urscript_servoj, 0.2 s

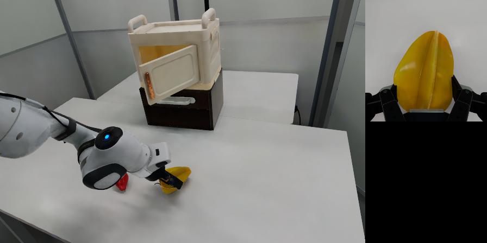R joints 7 7 -18 -142 30 177 -32, 566 -149 34, 46 -9 -89, -15 -99 2, 76. Camera 130 -555 667, 68 49 -55, 52 -85 -13
servoj([0.1272, 0.1218, -0.3166, -2.4777, 0.5193, 3.0913, -0.5522])
rq_move(37)

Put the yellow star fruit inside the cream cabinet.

servoj([0.1995, -0.0173, -0.4494, -2.4916, 0.1645, 2.9664, -0.2605])
rq_move(152)
